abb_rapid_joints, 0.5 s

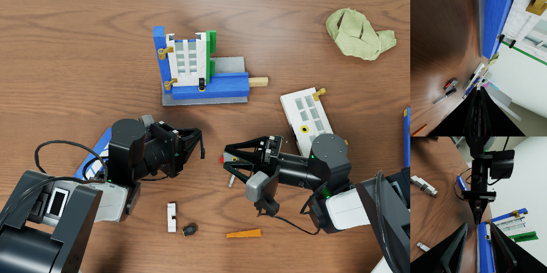R joints 19 105 21 70 -57 -69, 273 -12 127, 25 96 -14, 55 -2 83, 37. L joints -18 101 25 47 33 -100, 337 57 81, 56 -72 -41, 57 -3 82, 5. Camera 34 36 901, 34 0 -94, 0 -100 0
T_ROB_R: MoveAbsJ [19.0,105.1,20.7,70.5,-56.7,-68.9], vmax, fine, tool0;
T_ROB_R: g_MoveTo 37.1;
T_ROB_L: MoveAbsJ [-17.6,100.9,25.3,47.0,32.8,-100.1], vmax, fine, tool0;
T_ROB_L: g_MoveTo 4.8;

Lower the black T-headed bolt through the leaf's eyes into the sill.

T_ROB_R: g_MoveTo 38.0;
T_ROB_L: MoveAbsJ [-17.6,100.9,26.0,46.9,33.0,-100.1], vmax, fine, tool0;
T_ROB_L: g_MoveTo 0.0;
